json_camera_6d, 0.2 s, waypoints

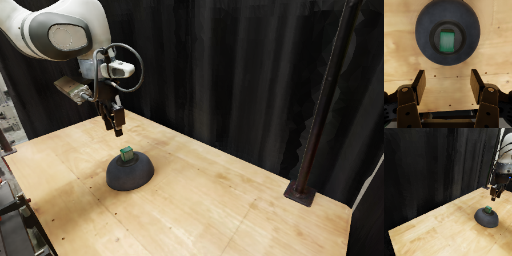R -242 8 604, 2 88 48, 71 32 -62, 58. Camera 489, -2 -87 -49
{"arm": {"position": [-0.242, 0.008, 0.604], "rotation": [0.700, -0.350, 0.622, 0.714, 0.322, -0.622], "gripper": 0.058}}

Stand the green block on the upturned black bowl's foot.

{"arm": {"position": [-0.242, 0.007, 0.606], "rotation": [0.697, -0.362, 0.619, 0.717, 0.327, -0.616], "gripper": 0.058}}
